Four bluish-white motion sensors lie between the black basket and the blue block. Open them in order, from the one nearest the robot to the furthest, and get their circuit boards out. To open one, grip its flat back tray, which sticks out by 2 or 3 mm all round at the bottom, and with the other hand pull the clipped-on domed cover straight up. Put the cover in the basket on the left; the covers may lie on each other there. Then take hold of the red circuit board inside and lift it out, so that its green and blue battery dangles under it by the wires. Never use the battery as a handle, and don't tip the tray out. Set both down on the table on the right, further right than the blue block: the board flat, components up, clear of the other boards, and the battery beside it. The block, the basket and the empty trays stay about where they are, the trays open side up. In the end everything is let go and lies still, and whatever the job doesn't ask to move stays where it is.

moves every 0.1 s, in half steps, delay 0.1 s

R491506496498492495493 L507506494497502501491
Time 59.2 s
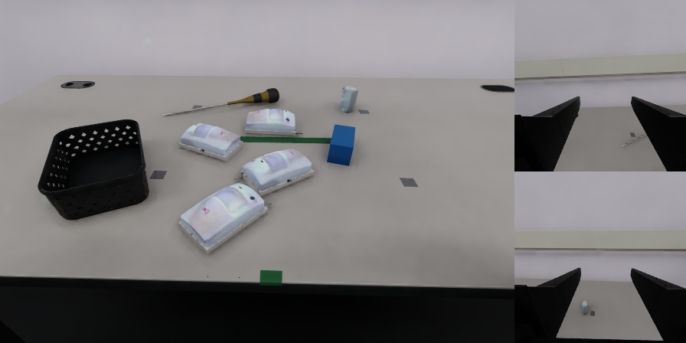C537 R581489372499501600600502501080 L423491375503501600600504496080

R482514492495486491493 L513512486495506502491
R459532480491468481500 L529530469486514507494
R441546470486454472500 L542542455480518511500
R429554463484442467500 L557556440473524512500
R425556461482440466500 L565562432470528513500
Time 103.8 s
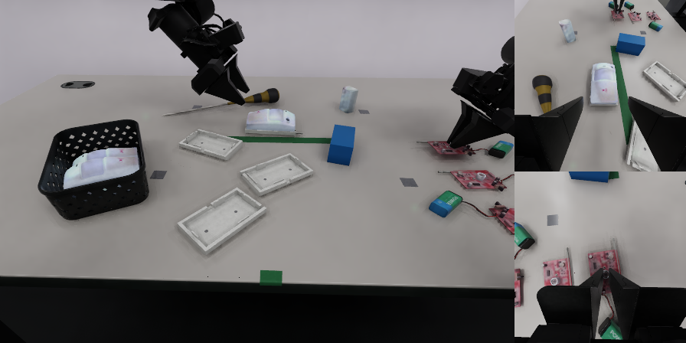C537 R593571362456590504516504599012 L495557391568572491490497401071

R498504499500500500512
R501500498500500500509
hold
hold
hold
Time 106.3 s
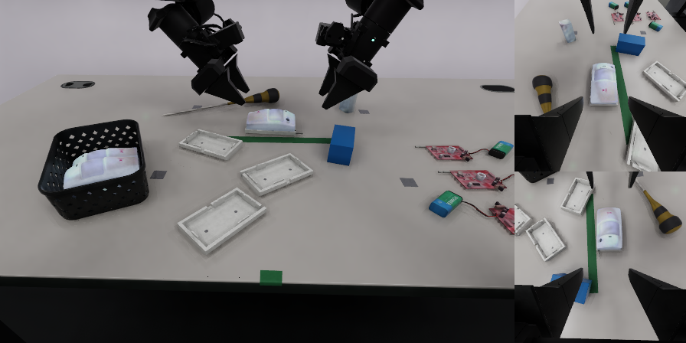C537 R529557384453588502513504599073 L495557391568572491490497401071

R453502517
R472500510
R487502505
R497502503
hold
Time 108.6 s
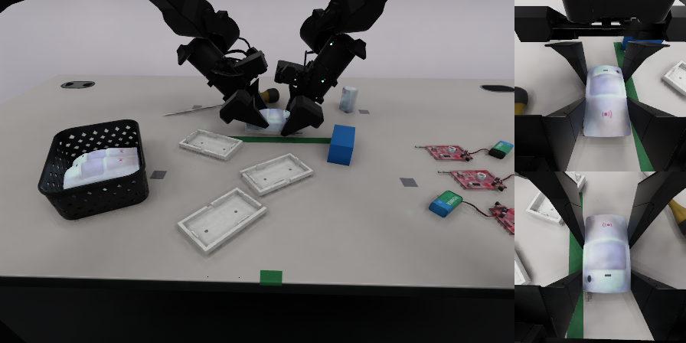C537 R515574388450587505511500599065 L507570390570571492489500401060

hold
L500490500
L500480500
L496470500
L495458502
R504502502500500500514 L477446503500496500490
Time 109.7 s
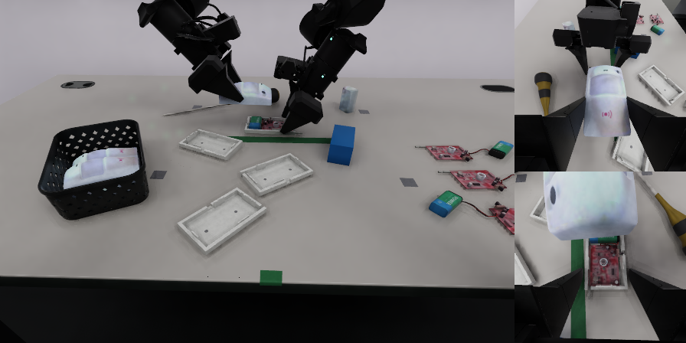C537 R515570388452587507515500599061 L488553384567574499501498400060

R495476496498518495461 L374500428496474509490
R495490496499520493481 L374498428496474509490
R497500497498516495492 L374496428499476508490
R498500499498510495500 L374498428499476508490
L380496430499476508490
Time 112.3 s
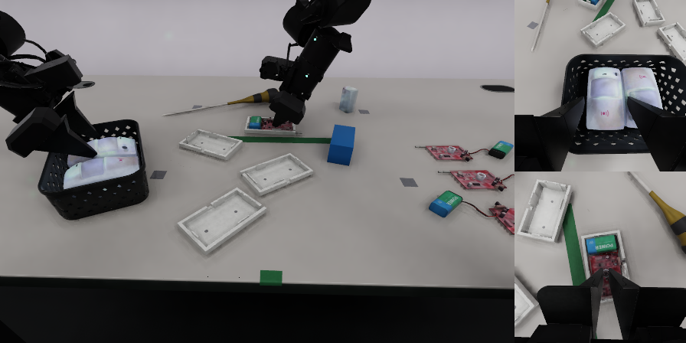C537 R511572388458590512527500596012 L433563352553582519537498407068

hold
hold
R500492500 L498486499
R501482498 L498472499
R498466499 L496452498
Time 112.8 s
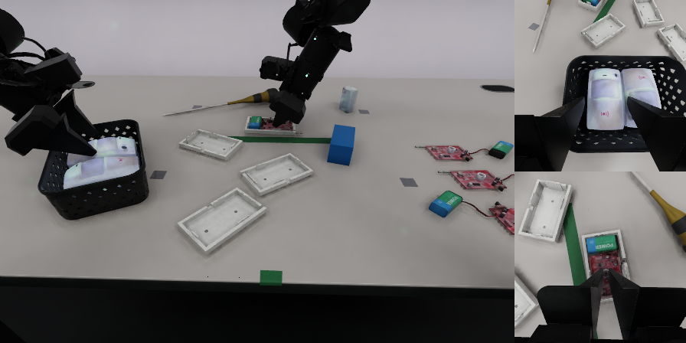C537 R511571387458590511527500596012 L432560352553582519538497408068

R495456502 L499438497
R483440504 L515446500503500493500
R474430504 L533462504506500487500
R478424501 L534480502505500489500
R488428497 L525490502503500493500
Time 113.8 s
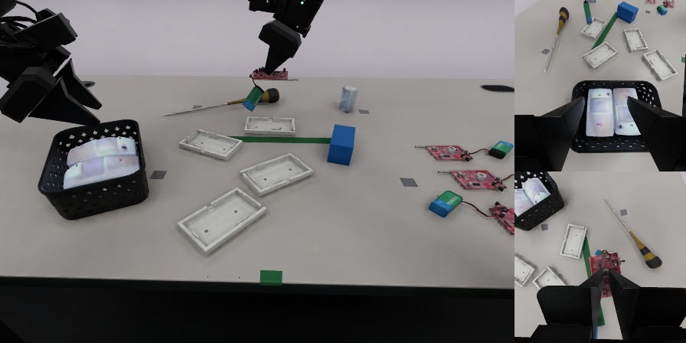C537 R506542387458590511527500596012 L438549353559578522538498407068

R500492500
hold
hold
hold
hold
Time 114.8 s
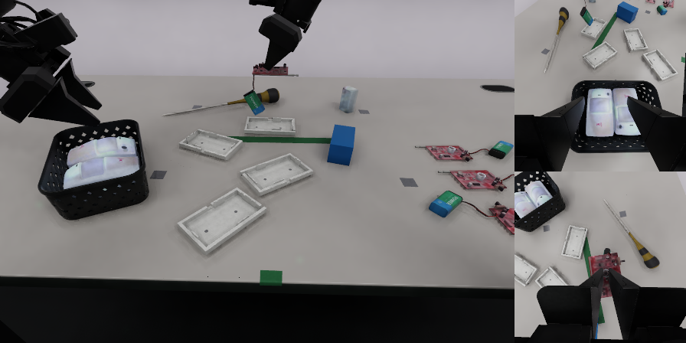C537 R507541387458590512528500596012 L438549353559578522538498407068

R557480494500496500490
R580470491498494499490
R611474490496494498490
R627480488496492498490
R637492486498490499490
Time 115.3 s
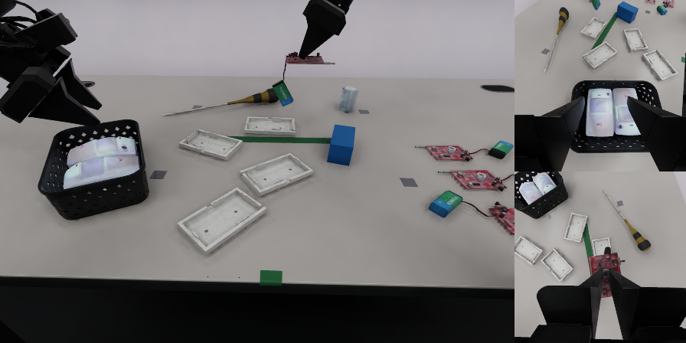C537 R529535385458590508524502597012 L438549353559578522538498407068

R639498486498490499490
R629508489496492498490
R620514489496492498490
R595542498
R571570507
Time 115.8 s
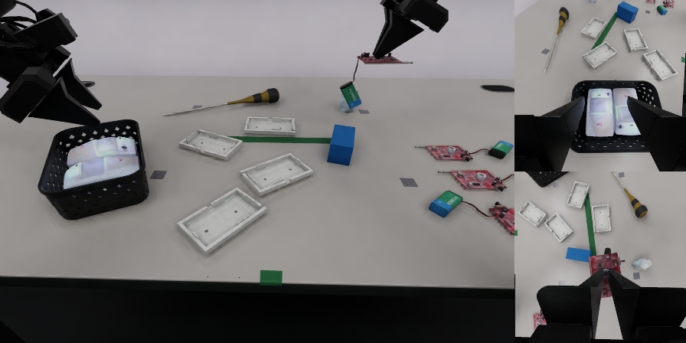C537 R560538383457590503517504598012 L438549353559578522538498407068

R557580510
R553574508
R558560501
R565552496
R571548492
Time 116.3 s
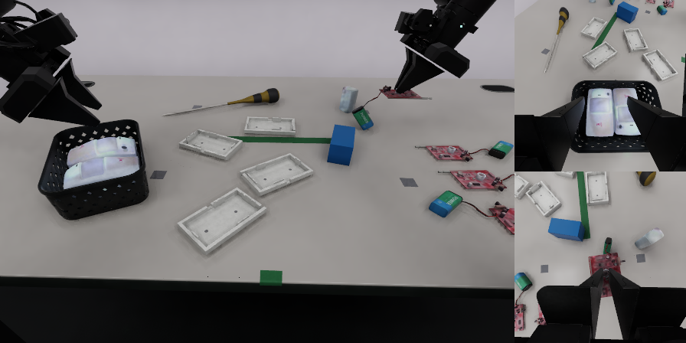C537 R575555384457590503517505598012 L438549353559578522538498407068

R573546493
R567548492
R561550494
R545548496
R534546497
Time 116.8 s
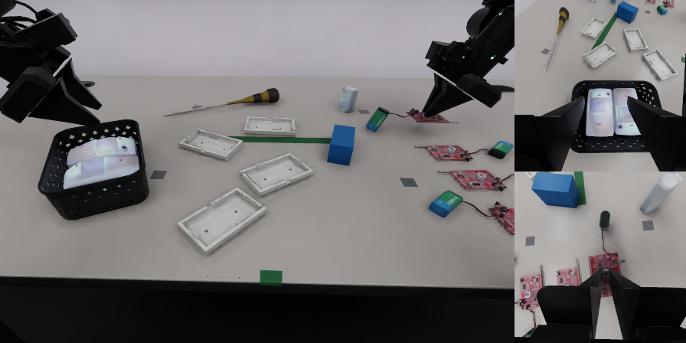C537 R591567382456590503517505598012 L438549353559578522538498407068

R516534498
R507526499
R500514500501500498514
R498504499500500500512
R500500500500500500509
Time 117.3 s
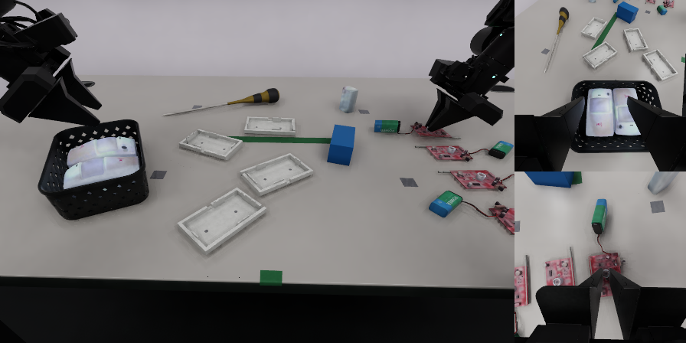C537 R593572382457590504517504598022 L438549353559578522538498407068

hold
hold
hold
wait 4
R500486500
R503472499
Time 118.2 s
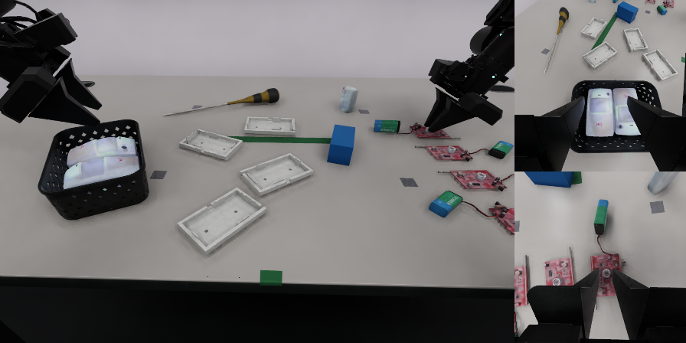C537 R593571382457590504517504598023 L438549353559578522538498407068

R510450491500500500540
R519438482500498500540
R534418462502498501540
R545406448501498503525
R546408444501498503513
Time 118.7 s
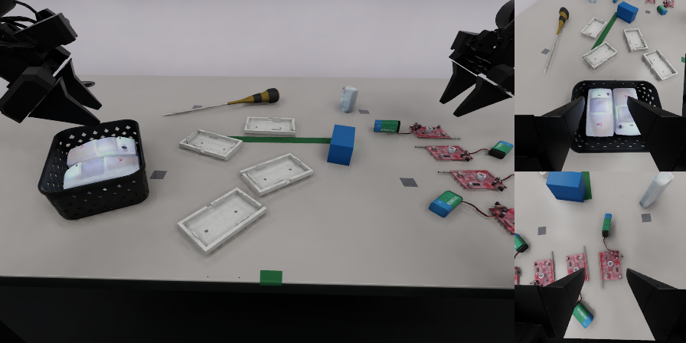C537 R599554376456590504516504599076 L438549353559578522538498407068

R542416449
R534432458
R528446466499498502500
R516464479
R511478485
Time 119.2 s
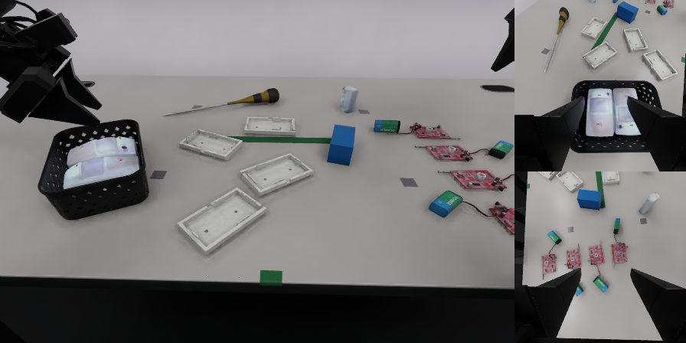C537 R607538366454588503515504599079 L438549353559578522538498407068

R504490495
R503496499
hold
hold
hold
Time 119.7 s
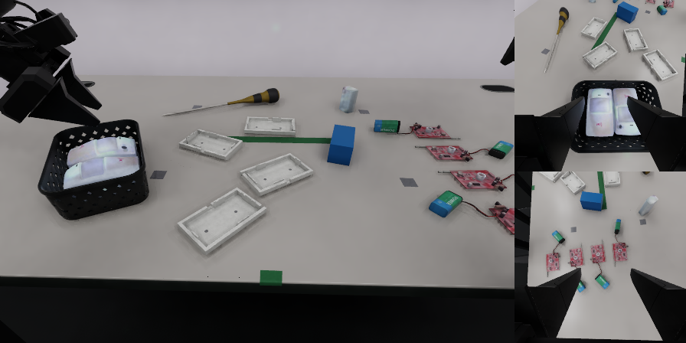C537 R608536366454589504515504599079 L438549353559578522538498407068

hold
hold
hold
hold
hold
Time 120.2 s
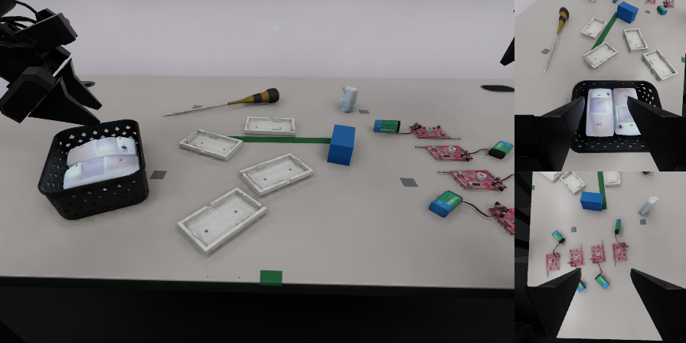C537 R608536366454589504515504599079 L438549353559578522538498407068

hold
hold
hold
hold
hold
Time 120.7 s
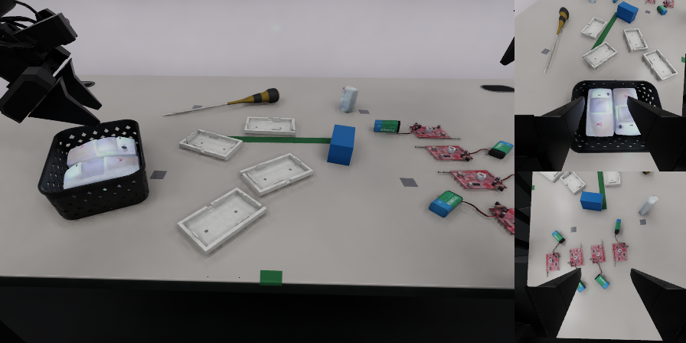C537 R608536366454589504515504599079 L438549353559578522538498407068

done
